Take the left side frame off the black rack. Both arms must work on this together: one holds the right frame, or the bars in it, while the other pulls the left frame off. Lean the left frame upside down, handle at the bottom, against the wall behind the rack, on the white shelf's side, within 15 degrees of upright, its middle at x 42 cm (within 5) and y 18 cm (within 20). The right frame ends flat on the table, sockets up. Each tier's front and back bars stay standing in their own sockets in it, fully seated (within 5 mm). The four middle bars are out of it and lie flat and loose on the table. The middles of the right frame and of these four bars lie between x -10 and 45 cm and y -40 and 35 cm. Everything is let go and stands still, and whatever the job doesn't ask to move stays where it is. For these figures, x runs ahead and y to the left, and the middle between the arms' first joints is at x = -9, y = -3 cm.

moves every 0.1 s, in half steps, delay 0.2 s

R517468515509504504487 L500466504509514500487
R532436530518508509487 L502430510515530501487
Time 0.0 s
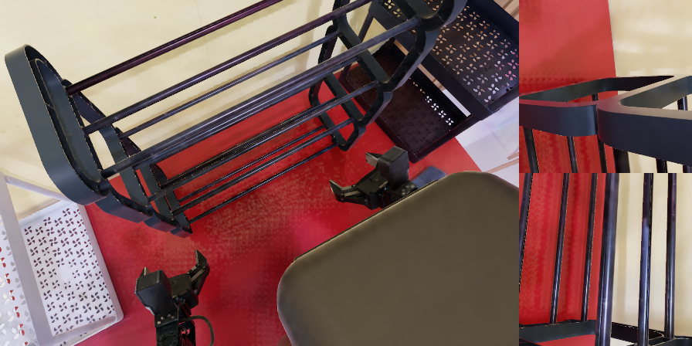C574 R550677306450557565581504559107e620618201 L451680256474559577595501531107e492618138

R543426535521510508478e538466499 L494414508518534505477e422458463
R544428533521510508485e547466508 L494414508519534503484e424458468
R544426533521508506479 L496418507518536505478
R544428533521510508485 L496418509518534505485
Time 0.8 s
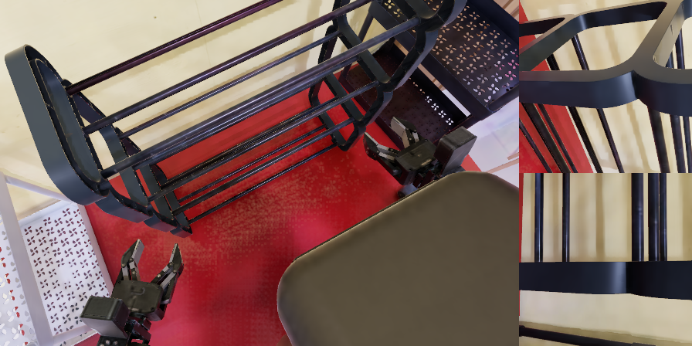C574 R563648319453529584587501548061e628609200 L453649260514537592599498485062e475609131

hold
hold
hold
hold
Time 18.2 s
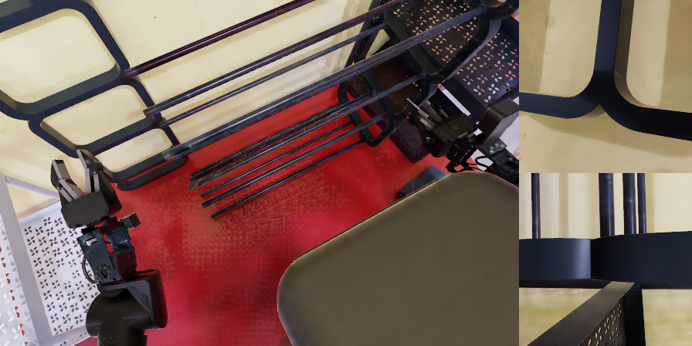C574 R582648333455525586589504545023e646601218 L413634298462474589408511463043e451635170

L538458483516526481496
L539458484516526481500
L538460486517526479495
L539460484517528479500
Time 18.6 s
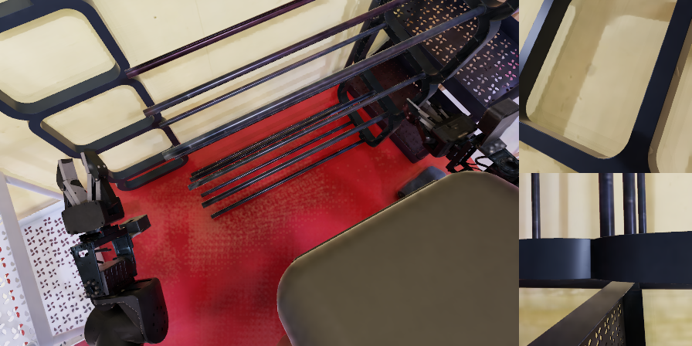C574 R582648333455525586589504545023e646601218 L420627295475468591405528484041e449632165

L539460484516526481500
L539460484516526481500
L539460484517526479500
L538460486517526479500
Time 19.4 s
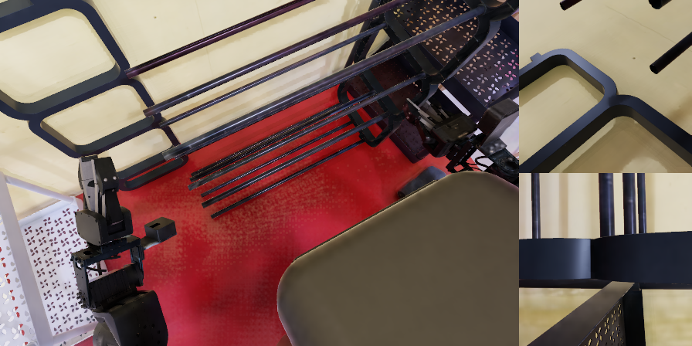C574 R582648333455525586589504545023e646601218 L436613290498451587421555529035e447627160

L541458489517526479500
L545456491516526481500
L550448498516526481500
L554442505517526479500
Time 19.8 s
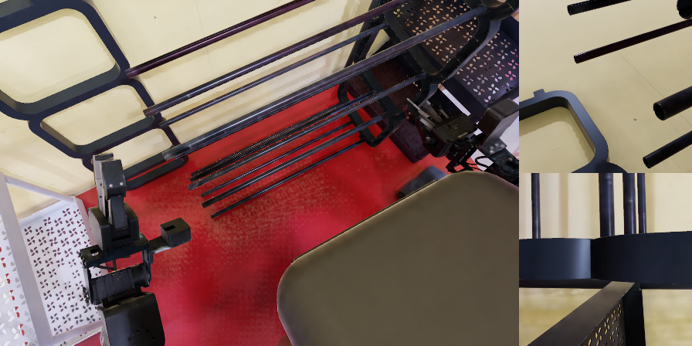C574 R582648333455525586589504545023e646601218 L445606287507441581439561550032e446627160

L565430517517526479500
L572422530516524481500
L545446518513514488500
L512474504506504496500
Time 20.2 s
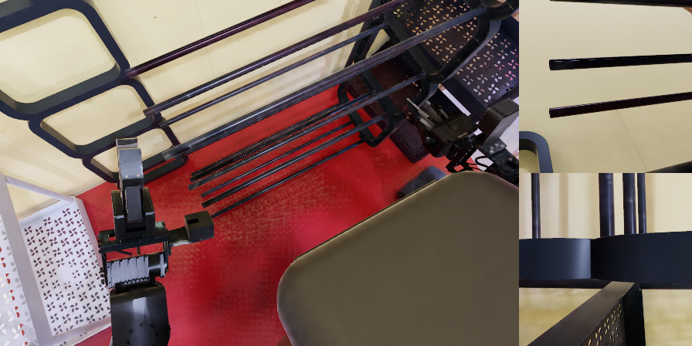C574 R582648333455525586589504545023e646601218 L458596290512432573459563566032e446629164

L498492499
L496492498
L496492498
L498492499
L498492499
L496492498
L497494496
L497494496
L496492498
L496492498
L498492499
L508486511502500501494
L520480523502500501494
L523478530502502501494
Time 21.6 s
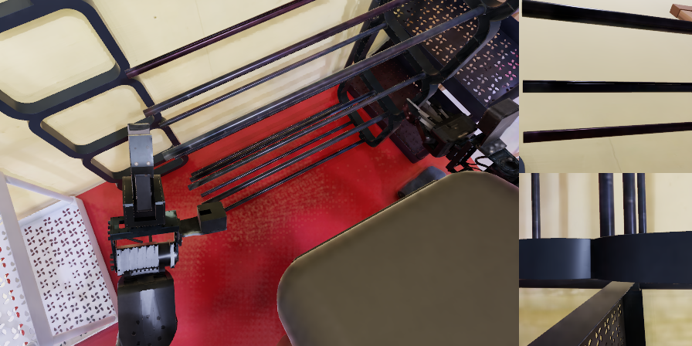C574 R582648333455525586589504545023e646601218 L462591293513430570464563569030e448633170

L523478530
L513482518503500499474
L505488507503500499475
L496494500502498501487
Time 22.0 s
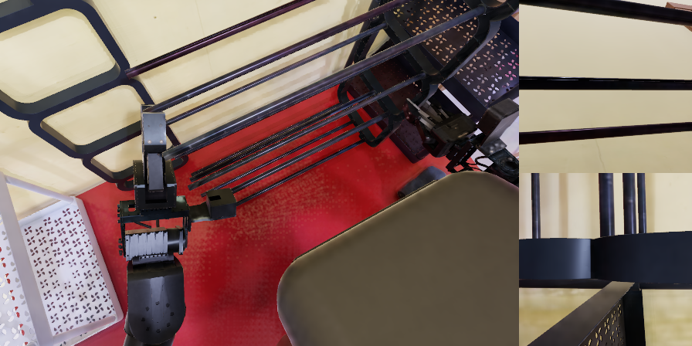C574 R582648333455525586589504545023e646601218 L466589298514430570465562570019e449635175

L493494496502500501490
L482494491502500501490
L471494486502498501490
L469494482
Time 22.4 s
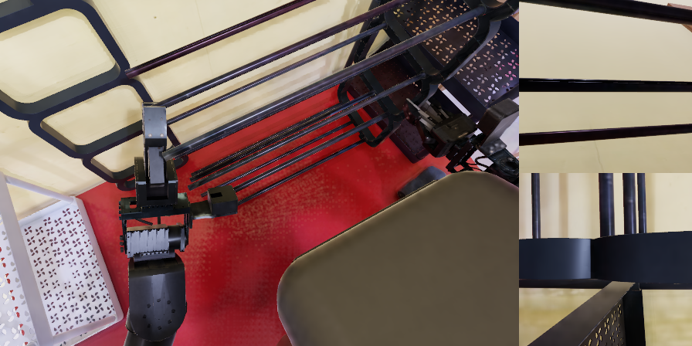C574 R582648333455525586589504546023e646601218 L466588298515430570465562570011e448635175

R505502503 L468496479500498500490
R505502503 L466510465493498496490
R504502502 L464524451486498493490
R504502502 L469526451486498493490
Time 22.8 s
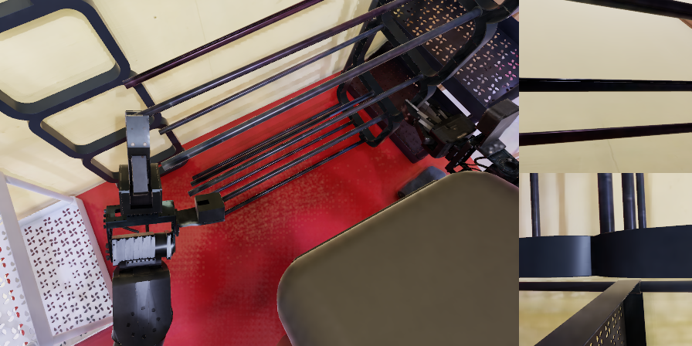C574 R582649333454525585589505546024e646601218 L460590294513431571466564568011e446631169

R504502502 L486534453484498492490
R504500502 L502544452480500490490
R504500502 L510550449477500488490
R504500502 L505528467486498493490
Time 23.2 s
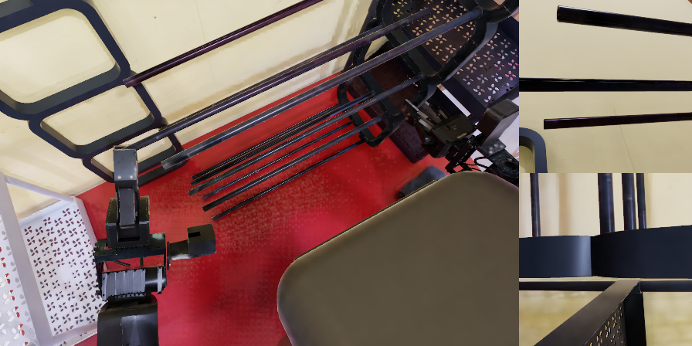C574 R582649333455525586589505546024e646601218 L456596285509439579469573561011e444623158

R504500502 L507530468486498493490
R504500502 L509540460480498490490
R504500502 L513550453477500488490
R504500502 L512554459475500487490
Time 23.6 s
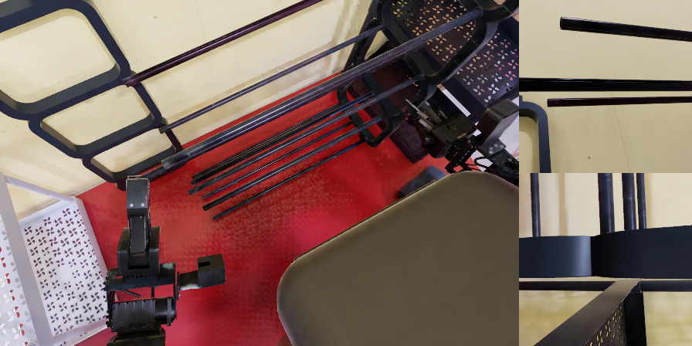C574 R582649333455525586589505546023e646601218 L458605277505449586474582550011e445615148

R504500502 L510558462472498488490
R504500502 L509550469476498490490
R504500502 L509554473477498488490
R504500502 L507560477473498487490
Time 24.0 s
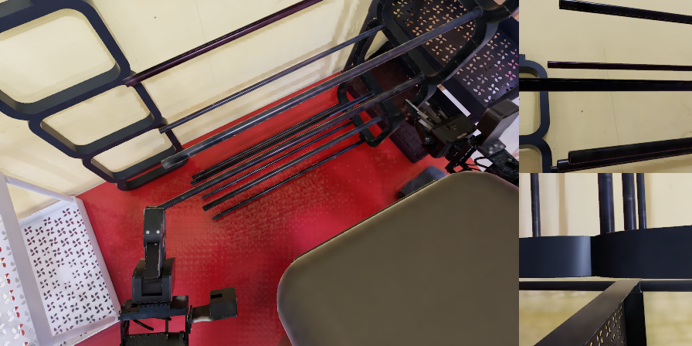C574 R582649333455525586589505546023e646601218 L461617269501466594482592534011e446606140

R504500502 L505550482479498489490
R504500502 L506550483479500489490
R504500502 L507560481473500487490
R504500502 L508552484479500489490
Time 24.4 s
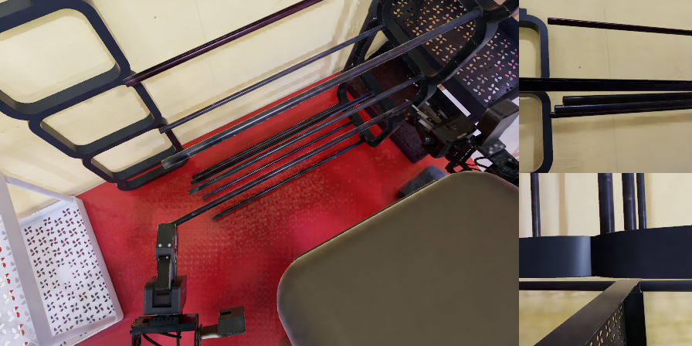C574 R582649333455525586589505546023e646601218 L463629265498483598490598517011e447601136

R504500502 L506550483479498489490
R504500502 L507562481475498487490
R504500502 L506552483479500489490
R504500502 L505552485479500489490e489492504
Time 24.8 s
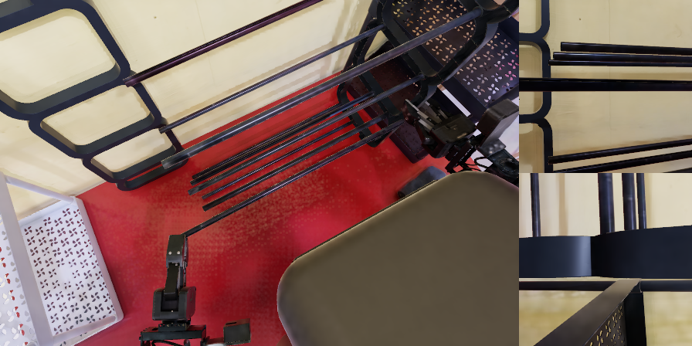C574 R582649333455525586589505546023e646601218 L464642261497501600499600499011e447598135

R504500502 L506560483474498489490
R504500502 L507550486478498491490
R504500502 L507548486479498489490
R504500502 L506560483475500487490
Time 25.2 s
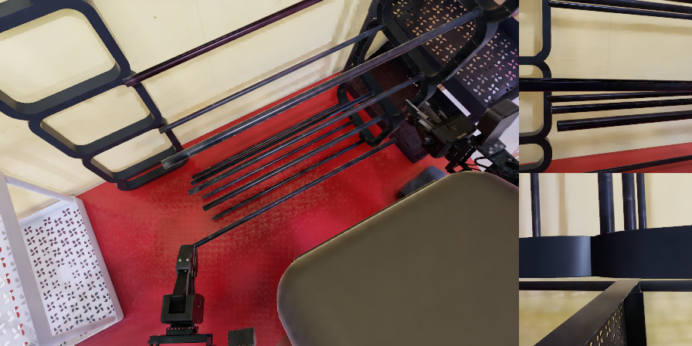C574 R582649333455525586589505546023e646601218 L466654257498519598507598481011e446597135

R504500502 L505550487480500490490
R504500502 L505548487480500490490
R504500502 L506558483475498487490
R504500502 L505550487479498492490
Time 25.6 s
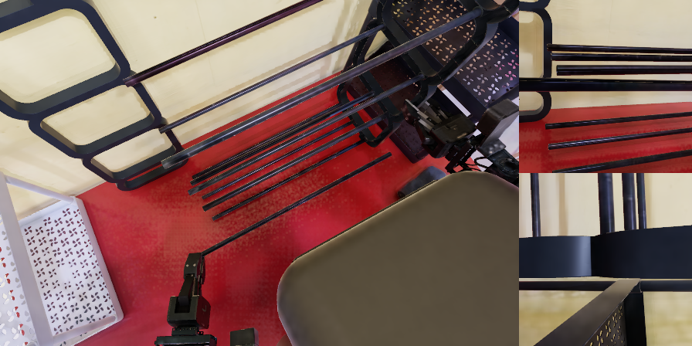C574 R582649333455525586589505546023e646601218 L468668253500538592517591463011e446598136

R504500502 L505550489480498490490
R504500502 L505560485475498487490
R504500502 L504548488480500490490
R504500502 L503546490480500490490
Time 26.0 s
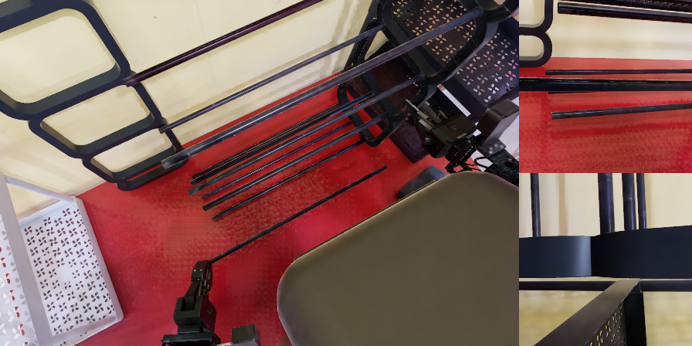C574 R582649333455525586589505546023e646601218 L470679249503552585524582448011e446600137

R504500502 L505558487475498487490
R504500502 L503548490480498490490
R504500502 L504546491482498491490
R504500502 L505550489480498490490
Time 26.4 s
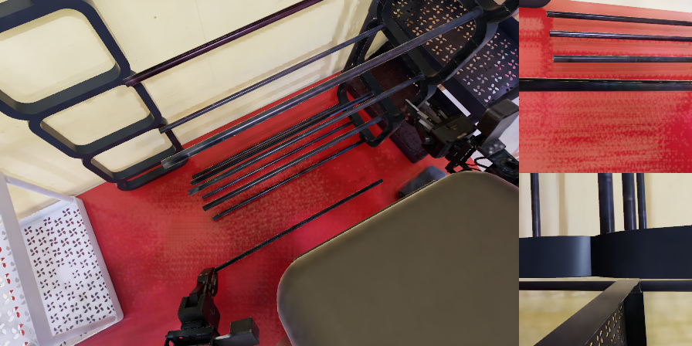C574 R582649333455525586589505546023e646601218 L472691245508566575530570435011e446604138

R504500502 L504544491482498491490
R504500502 L499526497489500495490
R504500502 L500520500491500496490
R504500502 L501522498491498496490
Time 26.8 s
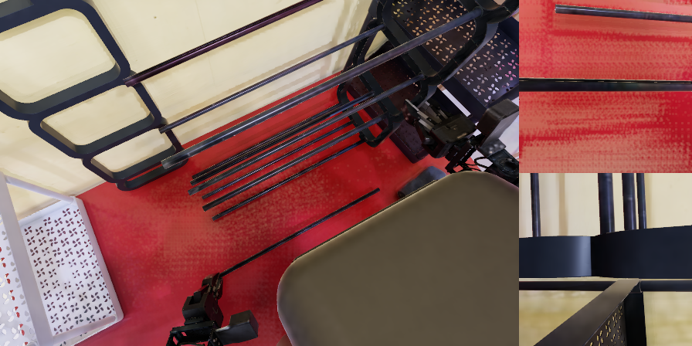C574 R582649333455525586589505546023e646601218 L474700241513575565535558426011e447608140

R504500502 L501518498493498496490
R504500502 L498510499
R504500502 L497506501496500498490
R504500502 L500508500
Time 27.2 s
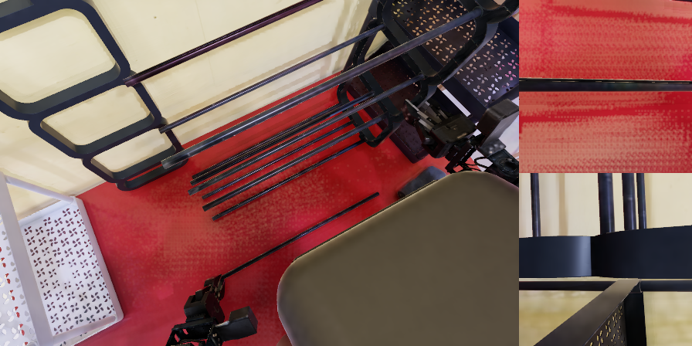C574 R582649333455525586589505546023e646601218 L474705240515579560537552423011e448610142

R504500502 L498508499496498498490
R504500502 L499510497495498497490
R504500502 L498512499
R504500502 L496510498496500500490
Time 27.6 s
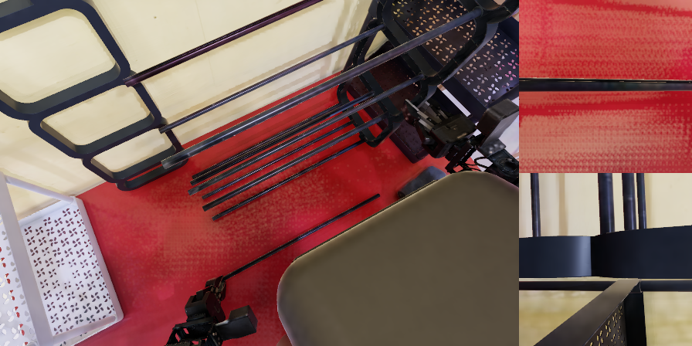C574 R582649333455525586589505546023e646601218 L475707239517580558538549421011e448611142

R504500502 L496504498497500501514
R504500502 L494500504499498502509
R504500502 L496500504500498500507
R504500502 L497498505
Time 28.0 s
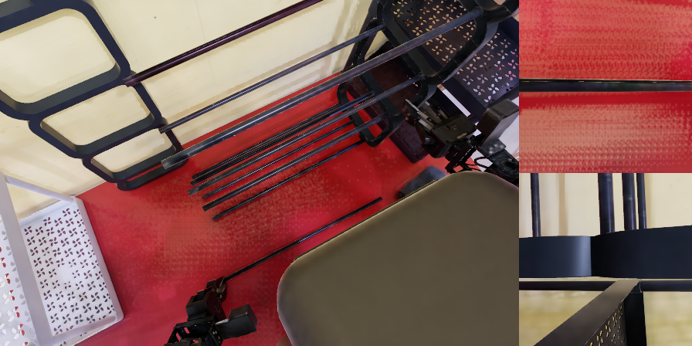C574 R582649333455525586589505546023e646601218 L475709238517582555538546420018e448612142

R504500502 L496498504
R504500502 L496496504
R504500502 L496496504
R504500502 L496496504
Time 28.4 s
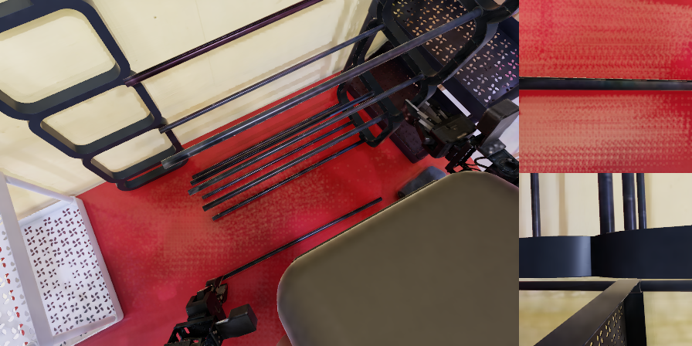C574 R582649333455525586589505546023e646601218 L476709238517581555539546420018e448612142

R504500502 L496496504
R504500502 L496496504
R504500502 L496498504
R504500502
R504500502
R504500502
R504500502
R504500502
R504500502
R504500502
R504500502
R504500502 L496474507504500502508
R504500502 L493446514507500504508
R504500502 L489438521520502510507
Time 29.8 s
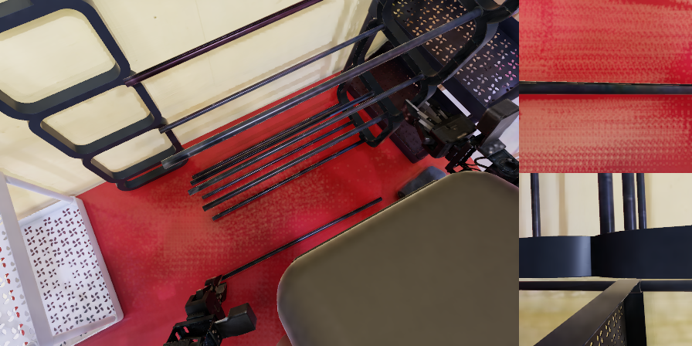C574 R582649333455525586589505546023e646601218 L475706240516581557539547421021e448611142

R504500502 L485444526530502515500
R504500502 L488452523530502515500
R504500502 L488456523530502515500
R504500502 L487456525532502516500
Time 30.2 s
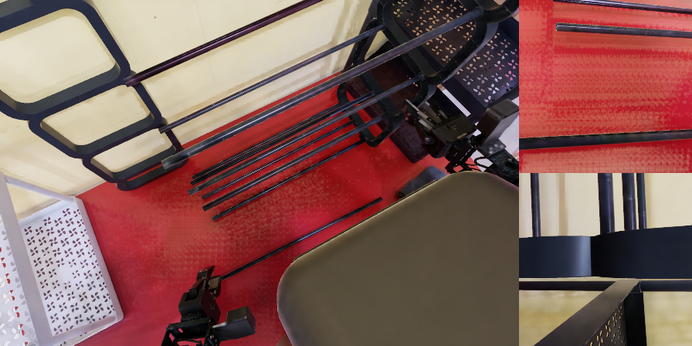C574 R582649333455525586589505546023e646601218 L472695245510571569534563430027e447607140

R504500502 L487458525532502516500
R504500502 L487460525532502516500
R504500502 L487460525532502516500
R504500502 L487460525532500516500
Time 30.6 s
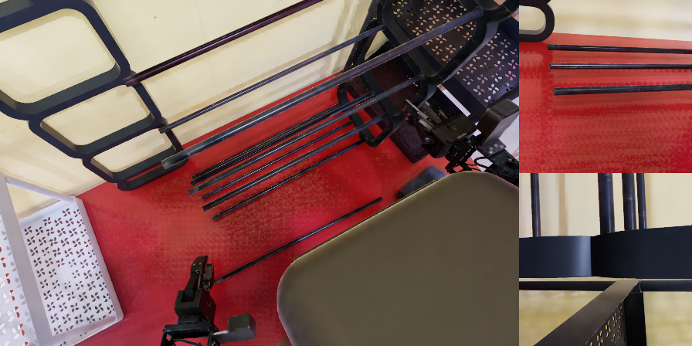C574 R582649333455525586589505546023e646601218 L468684252502550587523584451027e448606139

R504500502 L487458527532500516500
R504500502 L487460527530502515500
R504500502 L487460527532502516500
R504500502 L487458529532502516500
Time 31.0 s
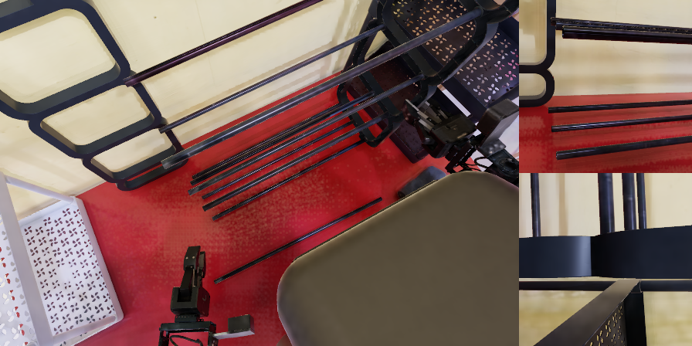C574 R582649333455525586589505546023e646601218 L465675258498530595513595471027e449608139

R504500502 L488460528532502516500
R504500502 L487456529532500516500
R504500502 L487458529532500516500
R504500502 L486456529534502517500
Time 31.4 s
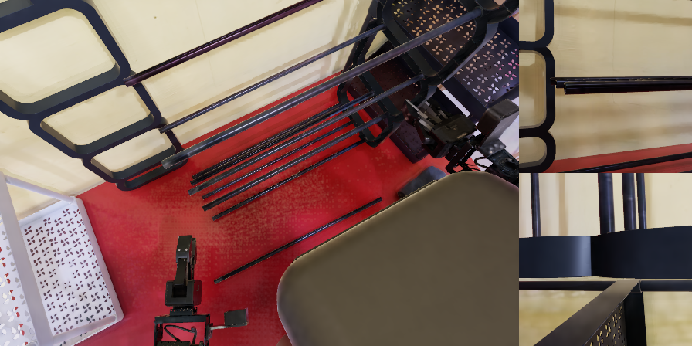C574 R582649333455525586589505546023e646601218 L462666264497505600500600495027e451612141

R504500502 L486460529532502516500
R504500502 L486458531532500516500
R504500502 L486456531532502516500
R504500502 L486456531532502516500
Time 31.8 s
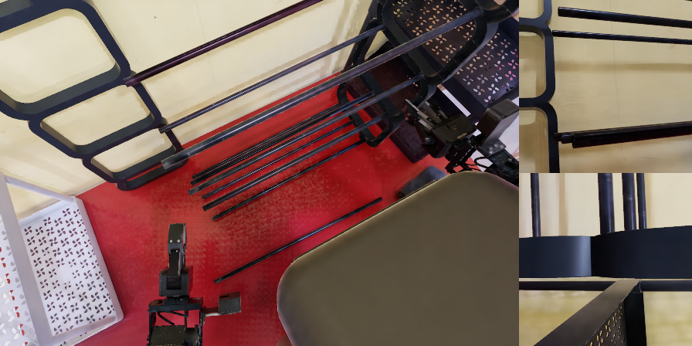C574 R582649333455525586589505546023e646601218 L458655271499477597487596523027e453619146

R504500502 L486456531534502517500
R504500502 L490456533535500515500
R504500502 L491456536534500517500
R504500502 L496452543534502517500
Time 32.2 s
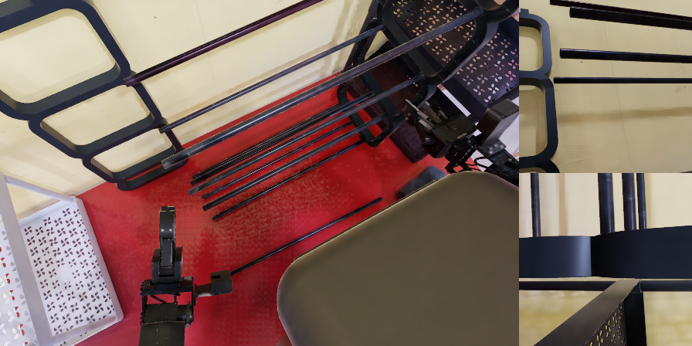C574 R582649333455525586589505546023e646601218 L455645277504453588476585546027e454627154

R504500502 L498448548534502517500
R504500502 L518442563532500516500
R504500502 L536438576530500515500
R504500502 L527460549519502507500
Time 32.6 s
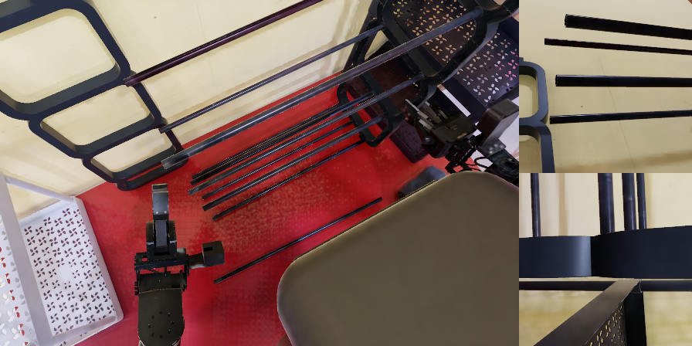C574 R582649333455525586589505546023e646601218 L456634286512435575466568565027e456635166

R504500502 L507486517
R504500502
R504500502 L503504499
R504500502 L503504499
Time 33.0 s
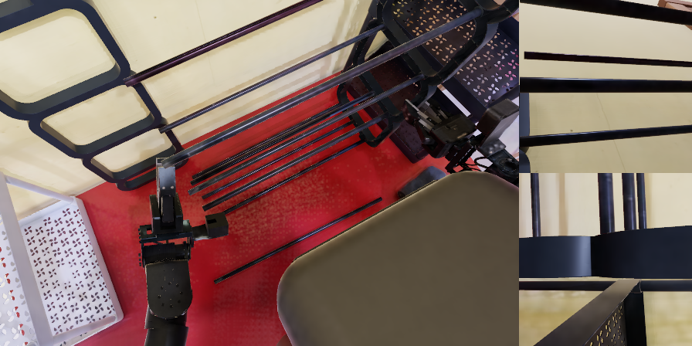C574 R582649333455525586589505546023e646601218 L459629292514429569464561570027e458639174

R504500502 L503504499
R504500502
R504500502
R504500502
R504500502
R504500502
R504500502
R504500502
R504500502 L512498508
R504500502 L522496513501498498500
R504500502 L528494516
R504500502 L529492517
R504500502 L516494513501498498473
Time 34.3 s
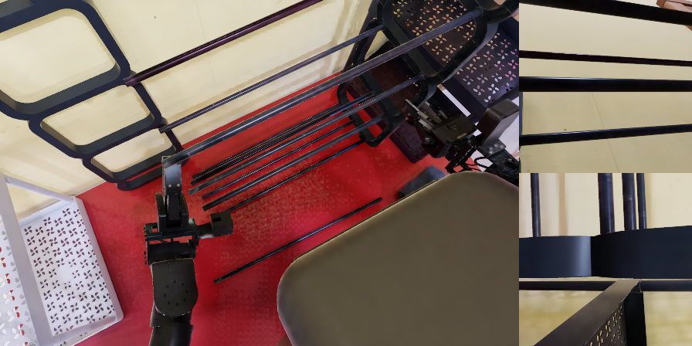C574 R582649333455525586589505546023e646601218 L463629294514429569464562570027e459640175

R504500502 L508494506501498498473
R504500502 L499496502500500500484
R504500502 L495496497502500501489
L484496492502500501489
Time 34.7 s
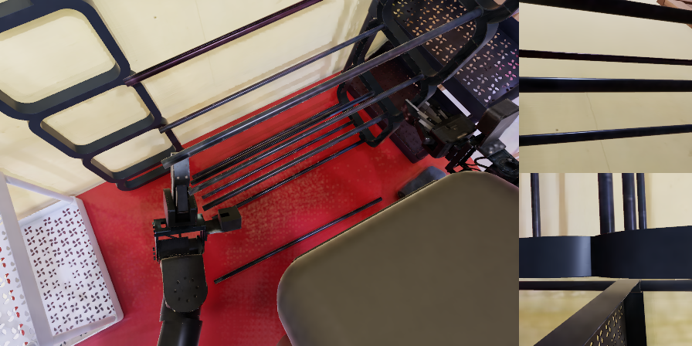C574 R582649333455525586589505546023e646601218 L465628296513429570464562570012e461641176

L472496488500500500489
L468498484
L473500482
L469514469491498496490
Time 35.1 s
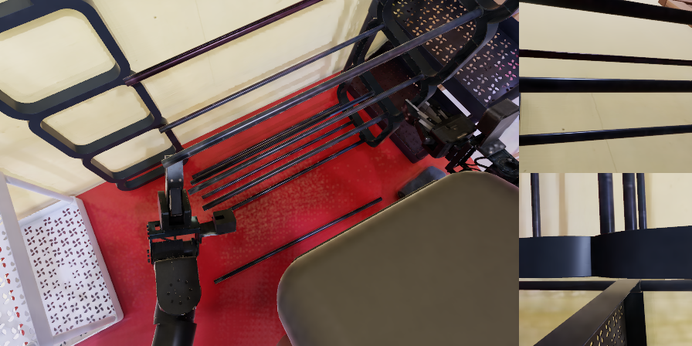C574 R582649333455525586589505546023e646601218 L461628294513429569465562570012e459639174

L462526456484498492490
L468526457487500494490
L488534458482500491490
L503544454475498487490
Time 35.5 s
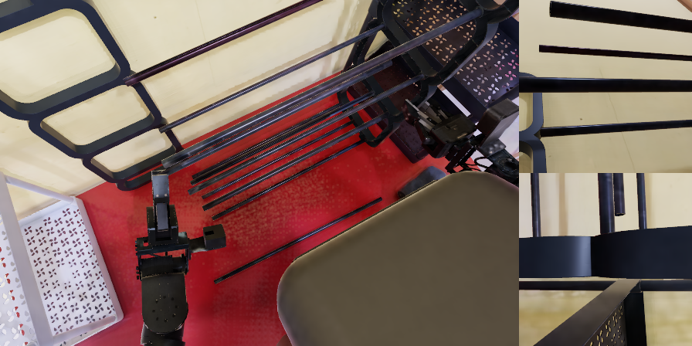C574 R582649333455525586589505546023e646601218 L455633286510434575467569565012e456635166

L509540460478500491490
L509540460476500490490
L511544456473498487490
L513538462479500489490
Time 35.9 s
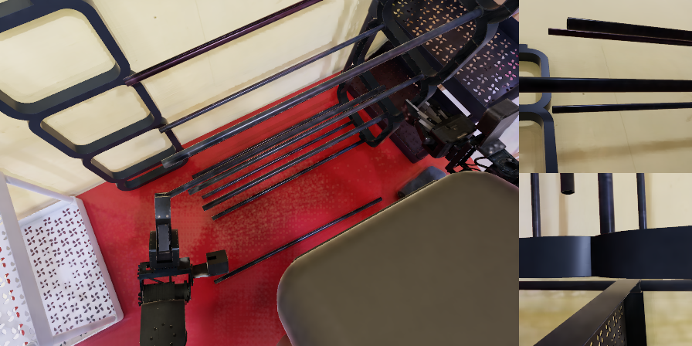C574 R582649333455525586589505546023e646601218 L455641279505446584472580553012e455630158

L512538463477500488490
L512546459471498486490
L511536465480498490490
L510536467479500489490
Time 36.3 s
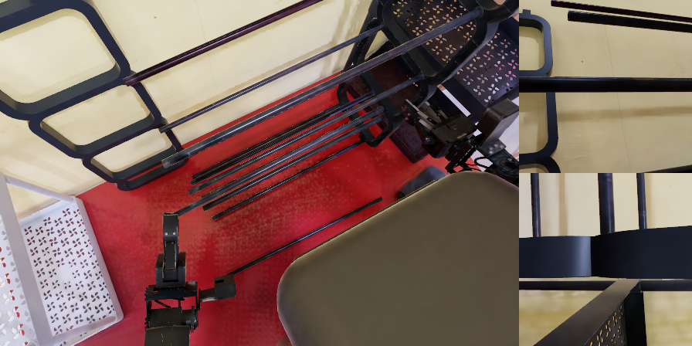C574 R582649333455525586589505546023e646601218 L458651270500465594481592535012e455623149

L511544465470500485490
L517550462464500482490
L518548464466500483490
L516544468466500483490
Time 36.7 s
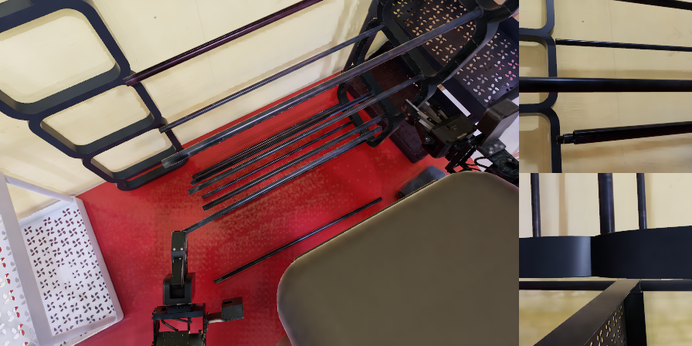C574 R582649333455525586589505546023e646601218 L460660264497482598490598518012e455617143

L514546467466500483490
L514544467466500483490
L516546468465500485490
L516542468467500486490
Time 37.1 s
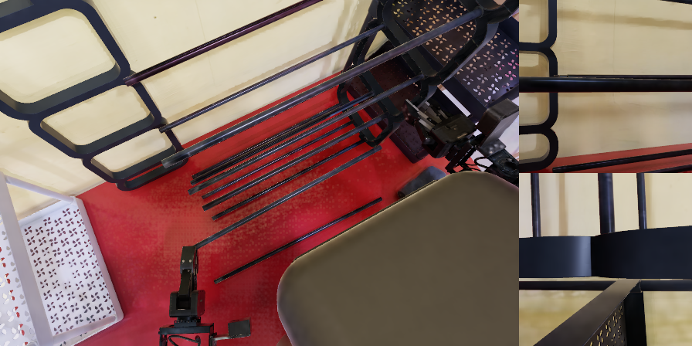C574 R582649333455525586589505546023e646601218 L464672256496512599505599488012e452609139

L514544467466498483490
L514544469466498483490
L515542470468500484490
L513542471468500484490
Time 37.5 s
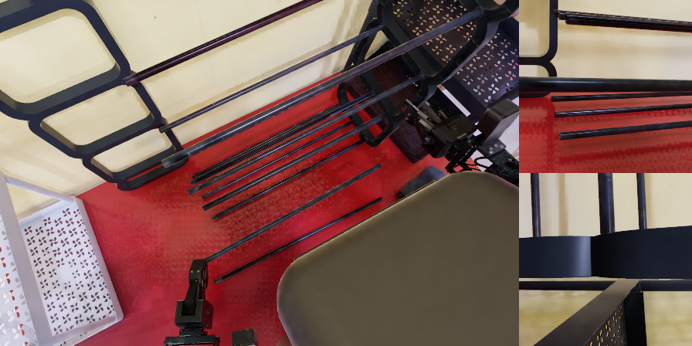C574 R582649333455525586589505546023e646601218 L467681250499535594515593466012e450605137

L513544471468500484490
L513544471468498484490
L513544471468498484490
L513542473468500484490
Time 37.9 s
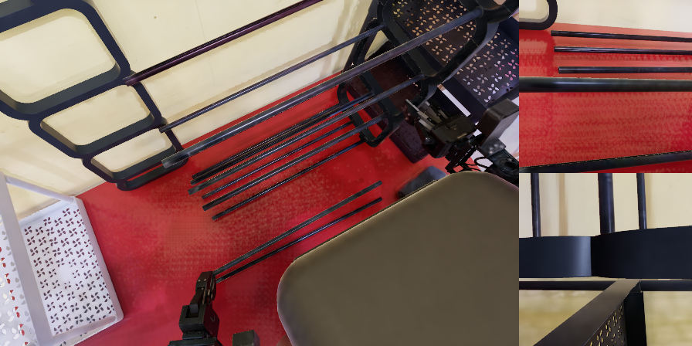C574 R582649333455525586589505546023e646601218 L471692242504557582527578444012e448603137

L511536479472500488490
L506524487482500491490
L506520492486500493490
L504522491487500494490
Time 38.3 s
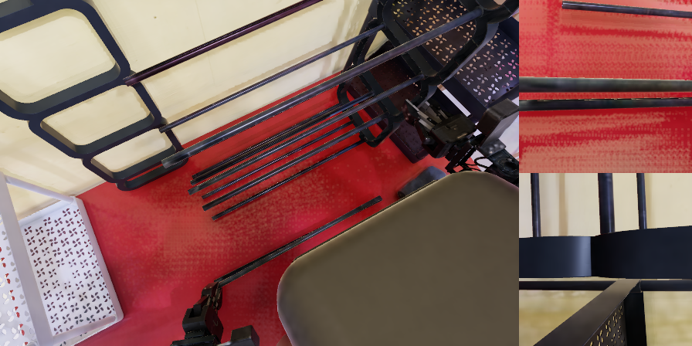C574 R582649333455525586589505546023e646601218 L474700236511573567534560428012e447604138

L504518493489498495490
L502512496495498497490
L503510499496500498490
L504512497495500497490
